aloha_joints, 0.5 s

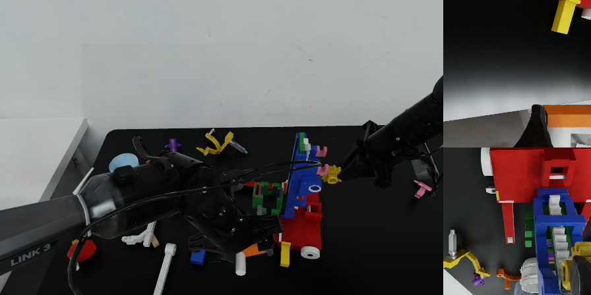R joints -1 99 -72 32 65 86, 345 -198 204, 9 49 -87, -98 20 1, 11. L joints -46 94 -63 -19 48 -40, 206 -4 183, 2 -39 -92, 4 -92 39, 58. Camera 20 25 635, 68 3 -73, -1 -100 -4
[-0.807, 1.641, -1.103, -0.326, 0.832, -0.700, 0.58, -0.018, 1.721, -1.248, 0.559, 1.133, 1.509, 0.11]

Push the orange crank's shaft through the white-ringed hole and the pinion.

[-0.982, 1.695, -1.126, -0.278, 0.577, -0.723, 0.17, -0.018, 1.721, -1.248, 0.559, 1.133, 1.509, 0.00]
